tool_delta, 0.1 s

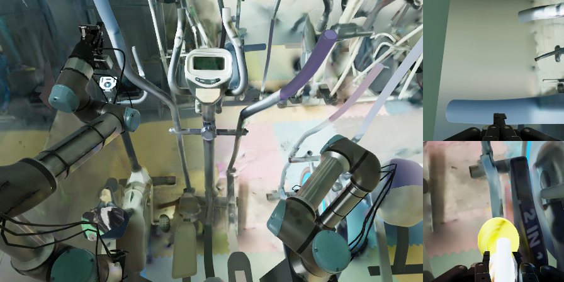R 504 1533 509, 4 100 1, 99 -4 -14, 32. L -381 482 797, 16 -15 98, 2 99 15, 1. Camera 2043, -1 83 56, 100 1 0

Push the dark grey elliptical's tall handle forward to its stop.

R438510546500499486468 L500500500500500500499
